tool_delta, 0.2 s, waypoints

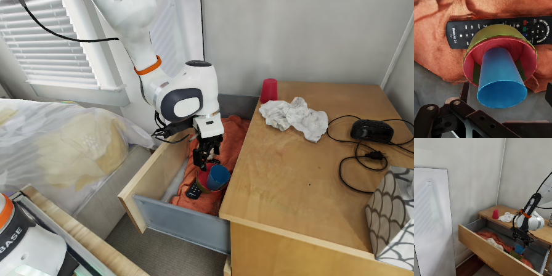R -34 500 530, 0 100 1, 52 -1 85, 88. Camera 423, -6 59 80, 100 9 0

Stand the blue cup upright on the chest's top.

R500504547500500499500
